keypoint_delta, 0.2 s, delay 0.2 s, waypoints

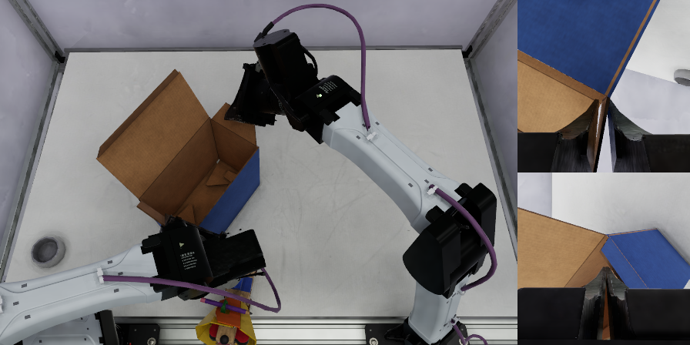R -62 630 420, -60 62 50, 76 63 14, 0. L -165 677 218, -21 77 60, -46 46 -76, 9. Camera 869, -1 91 42, 100 1 0

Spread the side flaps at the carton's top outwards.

R506499504499501498499502497 L496499498496490511491493504
